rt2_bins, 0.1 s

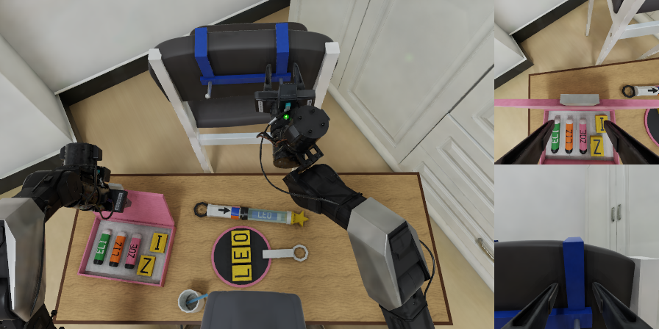R 601 -50 746, 100 4 4, 4 -100 1, 46. L 407 345 490, 21 -2 -98, -10 -99 -1, 65. Camera 160 -1 1276, 41 3 -91, 2 -100 -2

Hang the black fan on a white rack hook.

0 118 126 131 127 128 128 119 126 120 124 128 128 128 74
